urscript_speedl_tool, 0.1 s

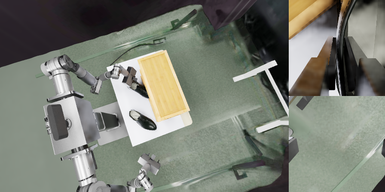R 80 1207 -288, 32 94 11, 83 -22 -51, 80. L -73 1272 350, 39 91 -14, -33 0 -94, 7. Camera 1358, 1 99 17, 100 -1 0

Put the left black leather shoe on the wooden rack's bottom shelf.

speedl(in_tool([0.000, 0.000, 0.000, 0.00, 0.00, 0.00]), a=5) # right
rq_move(1) # right
speedl(in_tool([0.027, 0.029, 0.021, 0.32, -0.04, -0.44]), a=5) # left
rq_move(255) # left
